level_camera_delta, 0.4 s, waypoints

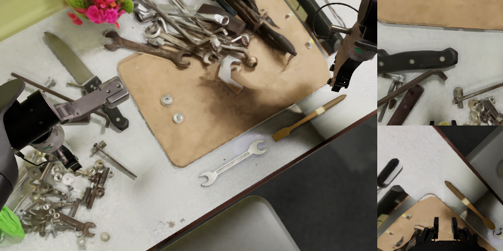R 282 850 320, 0 100 0, -24 0 -97, 22. L -243 924 183, 0 100 1, 58 1 -81, 31. Camera 941, 0 97 25, 100 0 0

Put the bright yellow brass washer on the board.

R500500500500500500501 L500506496499499500481
